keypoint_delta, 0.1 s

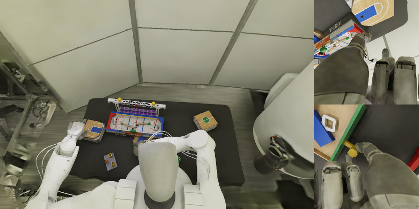R -83 1288 439, 14 90 41, 95 0 -32, 16, tips -47 -78 195, -44 -101 195, -28 -73 99, -8 -77 94, 10 -84 84. L -447 1103 525, -9 87 49, -16 -50 85, 41, tips -52 68 196, -51 118 194, -28 77 99, -7 79 94, 11 85 83. Camera 1320, 2 84 54, 100 -2 0

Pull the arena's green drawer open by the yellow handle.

R500496484511508478480508489i500500500 L500500500499498504501503496t500500500i500500500
